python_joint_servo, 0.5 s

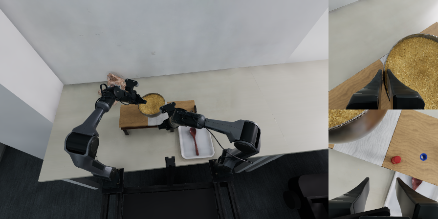R joints 59 84 -63 -17 57 50, 214 -48 190, 34 10 -93, 28 -96 0, 43. L joints -17 90 -72 -25 48 26, 361 111 226, 36 -45 -82, -55 -81 21, 7. Camera -185 5 1000, 52 -2 -86, -9 -100 -3
right.servo_j([1.036, 1.465, -1.098, -0.302, 1.003, 0.865])
right.gripper.move(0.043)
left.servo_j([-0.293, 1.566, -1.251, -0.436, 0.840, 0.446])
left.gripper.move(0.007)

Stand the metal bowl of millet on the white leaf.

right.servo_j([0.999, 1.406, -0.933, -0.233, 1.002, 0.937])
right.gripper.move(0.044)
left.servo_j([-0.378, 1.661, -1.303, -0.433, 0.788, 0.459])
left.gripper.move(0.000)
